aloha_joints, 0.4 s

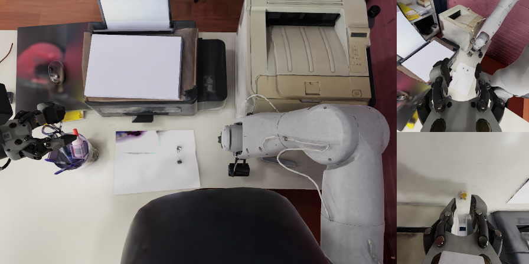R joints 25 -88 -68 -98 -86 -24 4, 381 -119 28, 17 0 -99, 3 100 0, 33. L joints 103 -25 -134 -116 -27 -41 -67, 344 272 457, 38 -85 -36, -88 -46 16, 55. Camera 188 5 1017, 23 -1 -97, -4 -100 0
[1.798, -0.438, -2.330, -2.018, -0.477, -0.712, -1.167, 0.46, 0.428, -1.539, -1.185, -1.704, -1.506, -0.417, 0.066, 0.27]

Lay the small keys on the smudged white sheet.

[1.798, -0.438, -2.330, -2.018, -0.477, -0.712, -1.167, 0.46, 0.379, -1.554, -1.188, -1.660, -1.497, -0.423, 0.080, 0.28]
